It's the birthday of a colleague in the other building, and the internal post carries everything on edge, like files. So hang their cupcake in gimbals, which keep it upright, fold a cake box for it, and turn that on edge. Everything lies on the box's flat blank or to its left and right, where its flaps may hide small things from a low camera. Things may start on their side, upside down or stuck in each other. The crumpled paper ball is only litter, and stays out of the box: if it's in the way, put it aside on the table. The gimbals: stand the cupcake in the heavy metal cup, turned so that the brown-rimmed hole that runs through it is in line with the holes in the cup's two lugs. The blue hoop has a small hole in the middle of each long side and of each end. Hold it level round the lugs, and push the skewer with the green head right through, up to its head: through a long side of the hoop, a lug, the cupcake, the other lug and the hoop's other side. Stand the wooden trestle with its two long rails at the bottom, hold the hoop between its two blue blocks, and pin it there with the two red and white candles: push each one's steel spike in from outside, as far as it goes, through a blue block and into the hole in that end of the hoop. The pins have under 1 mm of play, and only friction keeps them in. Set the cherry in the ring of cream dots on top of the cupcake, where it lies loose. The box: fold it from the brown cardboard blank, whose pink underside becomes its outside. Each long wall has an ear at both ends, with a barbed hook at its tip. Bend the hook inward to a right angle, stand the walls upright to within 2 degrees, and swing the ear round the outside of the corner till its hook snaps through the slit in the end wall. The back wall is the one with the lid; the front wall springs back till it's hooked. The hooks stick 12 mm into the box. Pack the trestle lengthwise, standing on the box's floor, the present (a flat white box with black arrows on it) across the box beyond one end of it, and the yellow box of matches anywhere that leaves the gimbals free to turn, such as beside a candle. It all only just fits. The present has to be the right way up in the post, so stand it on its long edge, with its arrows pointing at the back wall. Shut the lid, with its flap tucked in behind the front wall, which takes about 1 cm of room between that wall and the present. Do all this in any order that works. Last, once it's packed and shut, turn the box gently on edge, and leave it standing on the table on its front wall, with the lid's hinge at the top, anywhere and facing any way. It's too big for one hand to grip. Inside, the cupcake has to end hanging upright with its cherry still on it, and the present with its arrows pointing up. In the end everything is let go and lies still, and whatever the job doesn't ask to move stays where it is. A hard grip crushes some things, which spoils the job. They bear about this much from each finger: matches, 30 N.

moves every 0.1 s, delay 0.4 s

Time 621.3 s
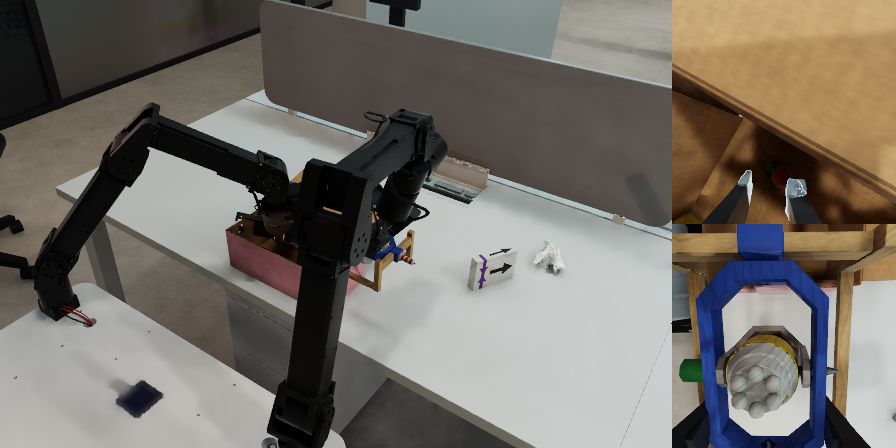C535 R519670468477596518561500579060 L470702521496580559598515485022

L501506502
L500505501
L500506501
L500507501
L500506501
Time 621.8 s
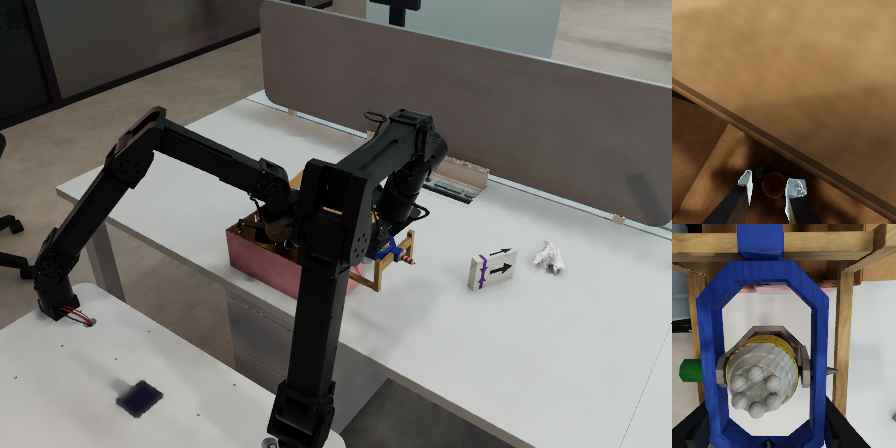C535 R519670468477596518561500579060 L470706522497580559598515486022

L500504501
L500503501
L500502501
hold
L500502501
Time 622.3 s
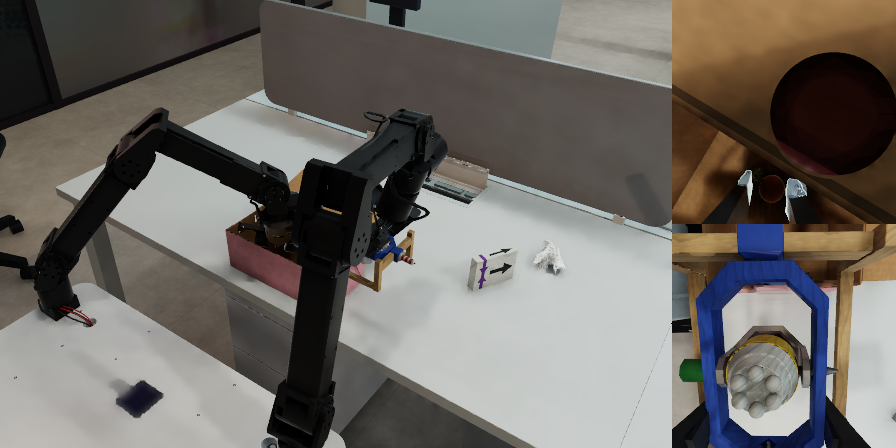C535 R519670468477596518561500579060 L470708522497580560598515486022

hold
hold
hold
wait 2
L500500500500499500488
L500500500500499500488
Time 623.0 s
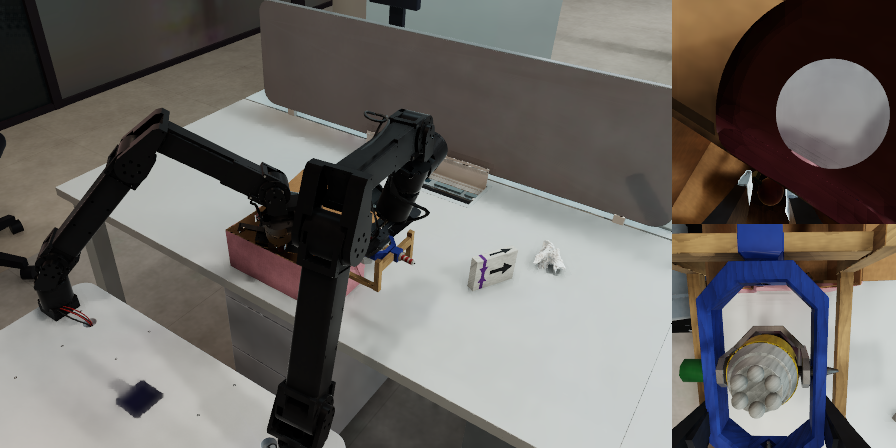C535 R519670468477596518561500579060 L470709522497580560598515486022

L500500500500500500493
L500500500500500500494
L500500500500500499494
L500499500500500499494
L500500500499500500504
hold
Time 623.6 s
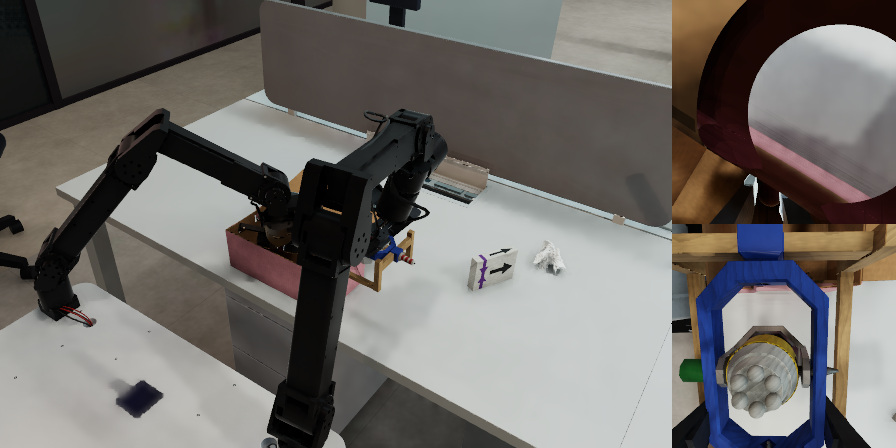C535 R519670468477596518561500579060 L470709522496580560598515486016

hold
hold
hold
hold
hold
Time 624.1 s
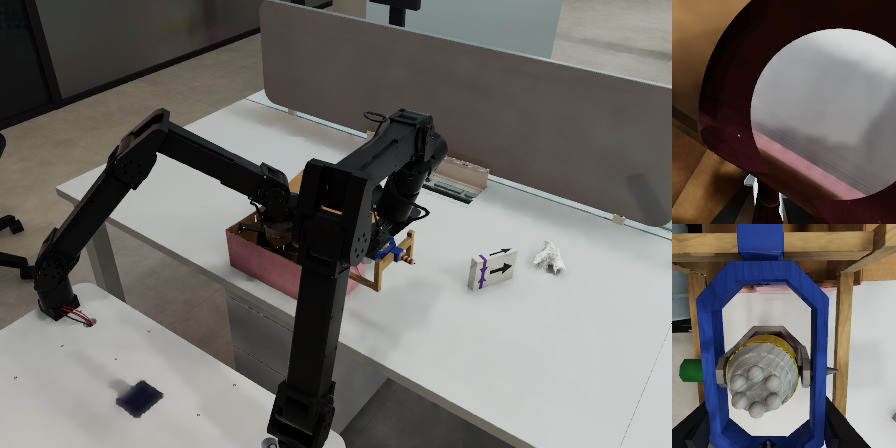C535 R519670468477596518561500579060 L470709522496580560598515486016

hold
L500497499
L500494500
L500491500
L500488499
L499485499
L499483498
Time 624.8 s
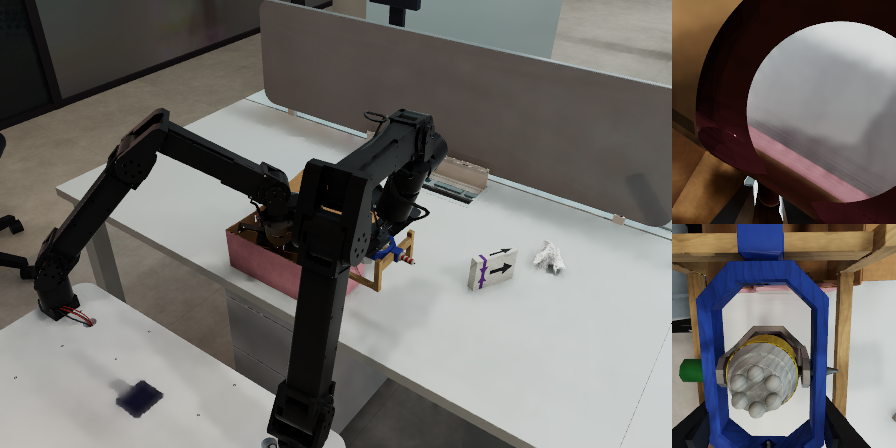C535 R519670468477596518561500579060 L470709522496581559598515486016

L499479498
L499476498
L499470498
L498465498
L497462497
